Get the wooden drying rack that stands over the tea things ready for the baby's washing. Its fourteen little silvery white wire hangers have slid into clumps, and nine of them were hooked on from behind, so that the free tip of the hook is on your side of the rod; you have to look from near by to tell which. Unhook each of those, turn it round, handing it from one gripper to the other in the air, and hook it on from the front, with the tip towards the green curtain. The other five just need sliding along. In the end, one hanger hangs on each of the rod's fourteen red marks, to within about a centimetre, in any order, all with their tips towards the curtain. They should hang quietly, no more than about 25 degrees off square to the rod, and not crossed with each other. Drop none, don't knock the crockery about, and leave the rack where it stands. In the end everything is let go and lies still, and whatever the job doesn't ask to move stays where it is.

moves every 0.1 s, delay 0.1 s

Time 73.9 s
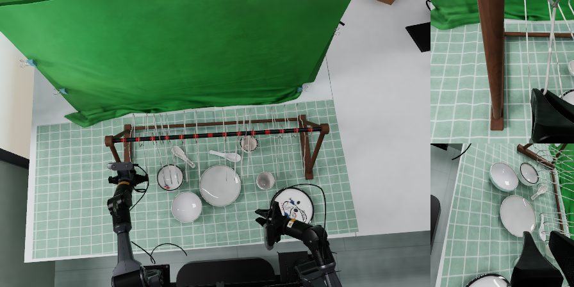C576 R538820264432567531491451586025 L419841312498577564600498505002

L499506501
L500505499
L501504498
L501504498
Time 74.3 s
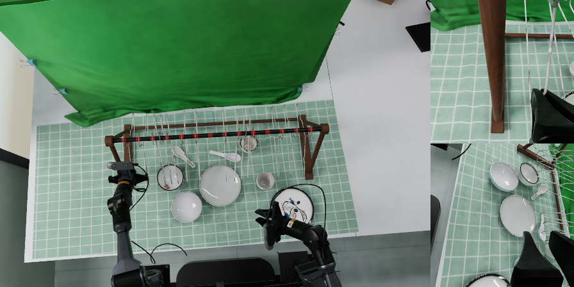C576 R538820264432567531491451586025 L419841313498576565600499505002

L501503498499499500514
L501503498499500500513
L501496493499500500509
L502490487
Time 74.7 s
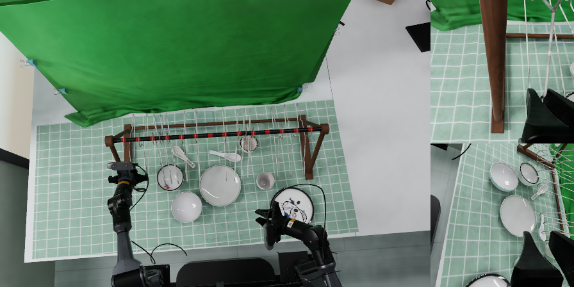C576 R538820264432567531491451586025 L419842313498576565600499505014

L502478483501502505500
L502468481504504510500
L510467483505505513500
L520470486505505514500
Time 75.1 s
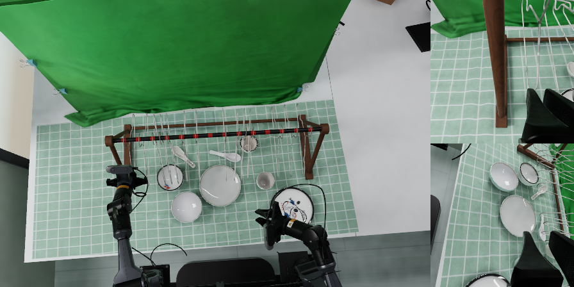C576 R538820264432567531491451586025 L419832309493572569600507503014

L543484491502503508500
L558494495499499502500
L571505498499493495500
L576511498498488491500
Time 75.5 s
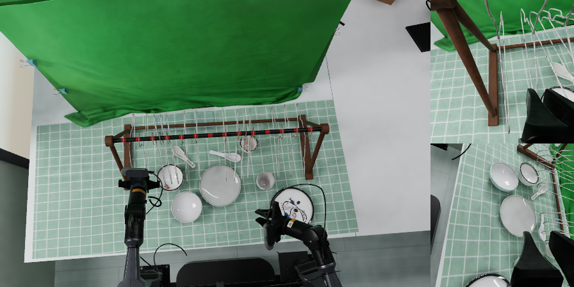C576 R538820264432567531491451586025 L437829307492571570599512500014

L568512500501485491500
L558512502502485492500
L538507502504487494500
L524503502504490496500
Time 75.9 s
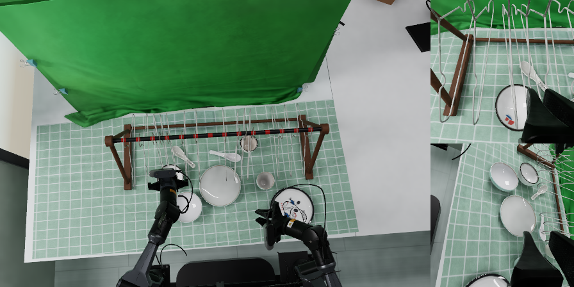C576 R538820264432567531491451586025 L459833307490571570599501513014

L510499501502493498500
L502497501501496500500
L498497501501497501500
L498498500
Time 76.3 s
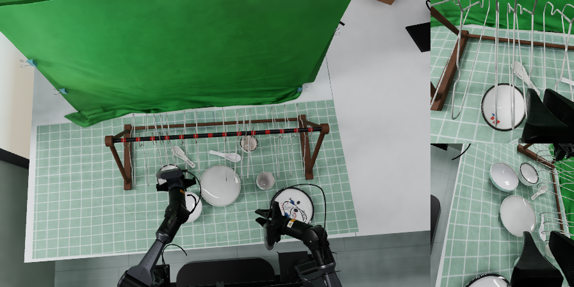C576 R538820264432567531491451586025 L462834308489570571598499517014

L498498500
L498498500
L498499500
L499499500
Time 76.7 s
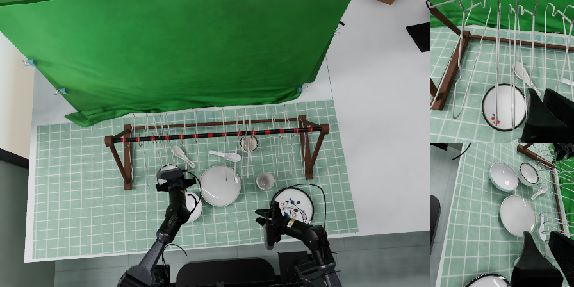C576 R538820264432567531491451586025 L462833308487569571598500519014

hold
hold
hold
L498507509
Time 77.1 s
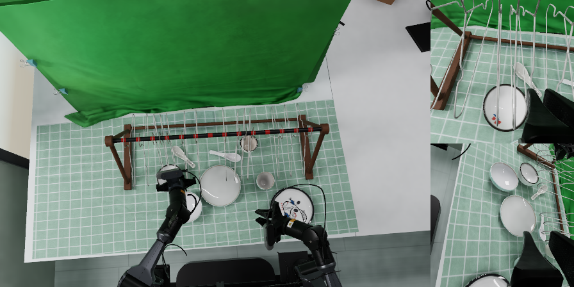C576 R538820264432567531491451586025 L462833308486569571598500519014

L497515517
L496519522
L496518523
L497511517
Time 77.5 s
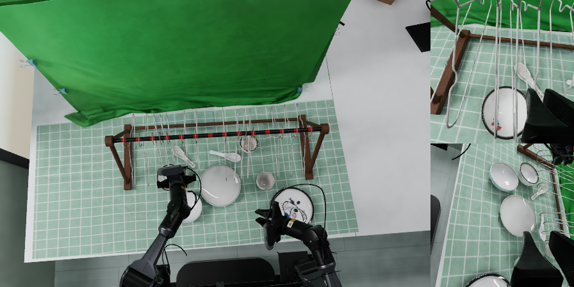C576 R538820264432567531491451586025 L461839312485570570598502519014

L499506512
L500501507
L500499504
L499499503
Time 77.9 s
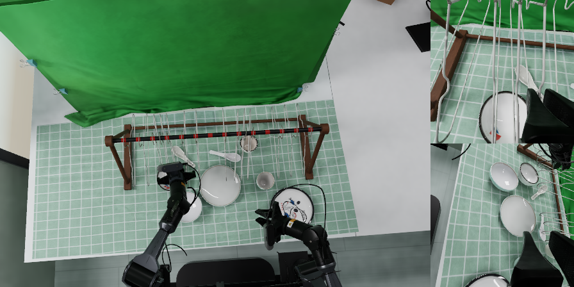C576 R538820264432567531491451586025 L461841315485570570598501519014

L499499503
L499499503501500499486
L499499502501500499486
L500499502
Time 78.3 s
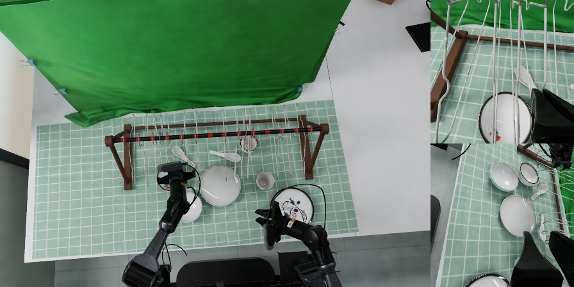C576 R538820264432567531491451586025 L461841315486570570598501519002

hold
L500496501
L500492500
L500490500
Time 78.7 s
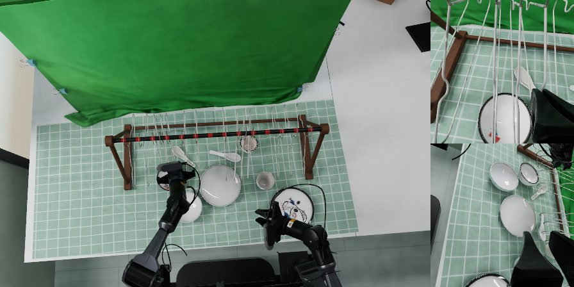C576 R538820264432567531491451586025 L460841316486569571598500519002

L500490499
L499493498
L498495497
L497496496
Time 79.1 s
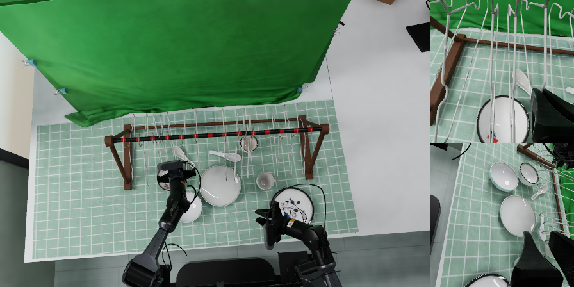C576 R538820264432567531491451586025 L461839316487569571598500518002

L497497496
L497496497
L498496497
L498497497
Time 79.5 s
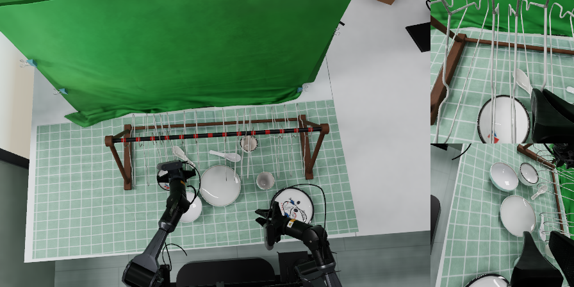C576 R538820264432567531491451586025 L461839316487569571598500519002

L499498498
hold
hold
hold
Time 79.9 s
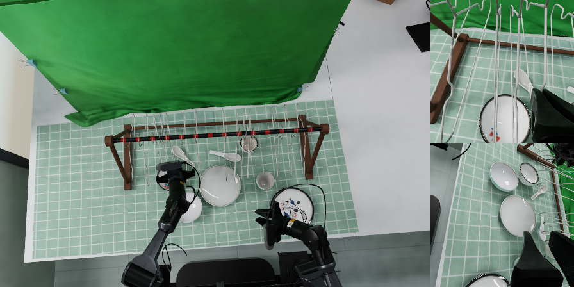C576 R538820264432567531491451586025 L460838315486569571598500519002

hold
L501496503499500500498
L502492506497499501498
L501490512495499503498
L501493515492498505498
L499506514491499508498
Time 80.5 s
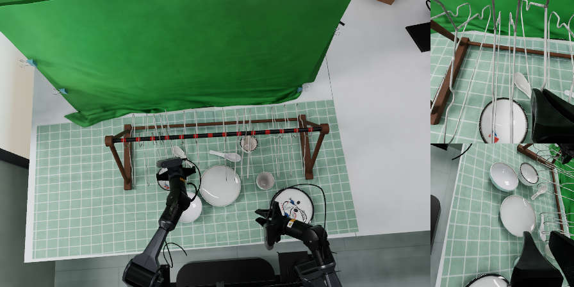C576 R538820264432567531491451586025 L461834318485570569598502520002

L497516511491500510498
L497523505493501511498
L498526500495501510498
L498525494497501510498
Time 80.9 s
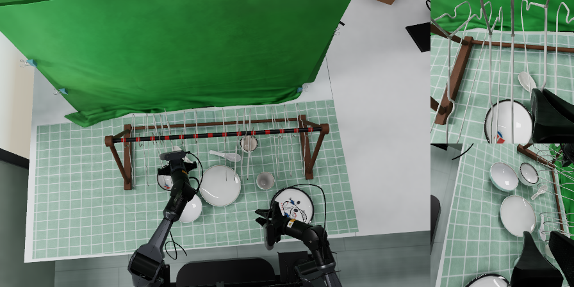C576 R538820264432567531491451586025 L460837321478574563597512520002

L499525490499502509498
L500523485500502507498
L501520483502502506498
L504513482503503502498
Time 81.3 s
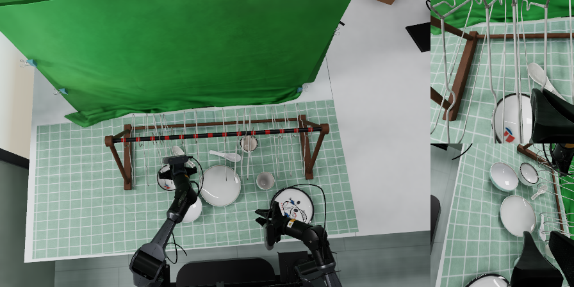C576 R538820264432567531491451586025 L459846316470573561595523519002

L506507481505503500498
L508502480505502497498
L509499480505502496498
L510496480504502494498
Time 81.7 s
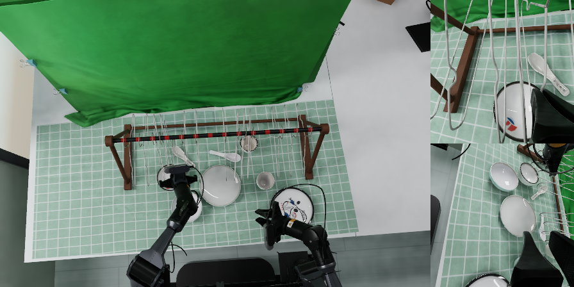C576 R538820264432567531491451586025 L460846309472571565596521518002

L511493479504502493498
L512489476504502491498
L513486472504502490498
L514476461505503488498
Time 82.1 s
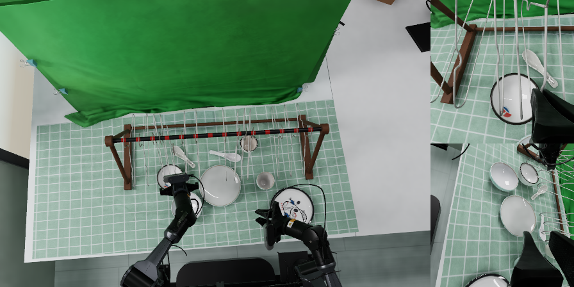C576 R538820264432567531491451586025 L462842303477570568597514518002

L515469451505504487498
L506462440504509494498
L495460433503512502498
L482466437502518516498
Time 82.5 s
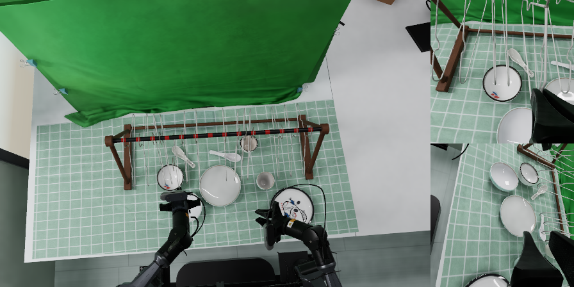C576 R538820264432567531491451586025 L466827284493566575600501509002

L474473444501522526498
L479482459500527526498
L487488469500531523498
L506497477499537516498
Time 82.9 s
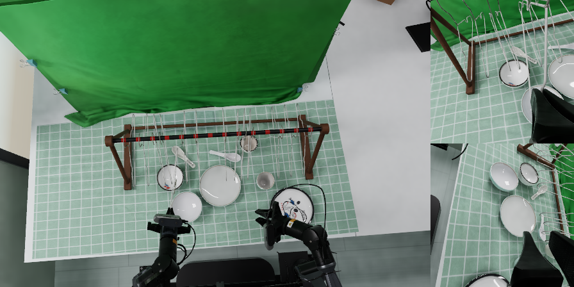C576 R538820264432567531491451586025 L459818269497563578597522487002

L520503481497542513498
L533508487498544510498
L540509490500544507498
L545511494502542505498
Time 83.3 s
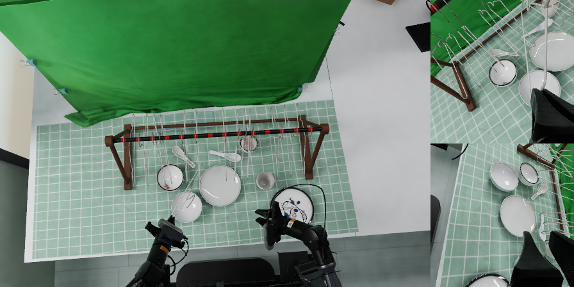C576 R538820264432567531491451586025 L464819262524567570574534442002

L545511498504541504498
L547512503507540503498
L548514507509539502498
L547514509510536500498
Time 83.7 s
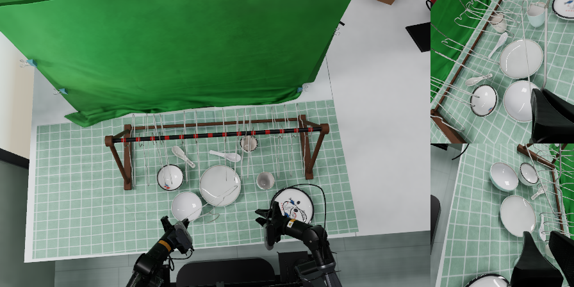C576 R538820264432567531491451586025 L479822260551566555537541417002

L543513510510533499498
L532510509508524498498
L523508508506516498498
L512508505502507499498
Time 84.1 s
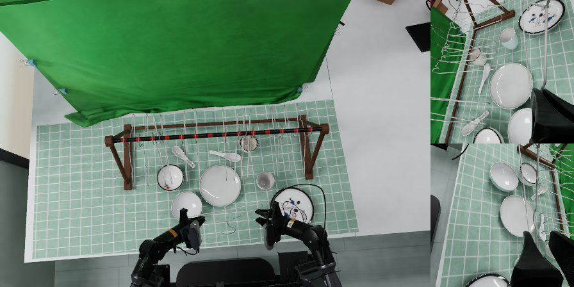C576 R538820264432567531491451586025 L491825262567561542509550414002

L506507503
L502507503
L501507503
L500506503497498499498
